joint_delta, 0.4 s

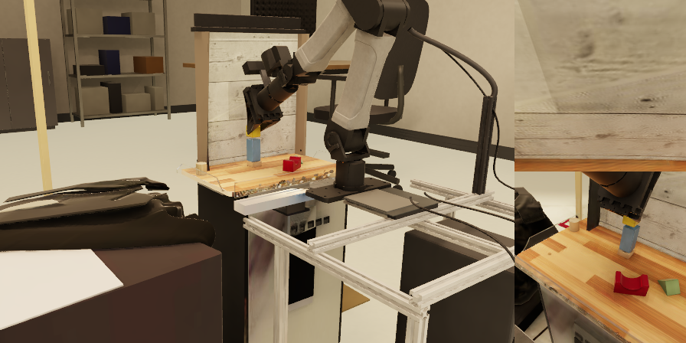R joints 2 73 31 11 1 1, 351 9 99, 86 1 -52, 1 -100 0, 25. Camera -720 754 324, 79 -56 -25, -58 -82 1

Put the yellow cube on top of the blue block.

R495516490531495497475
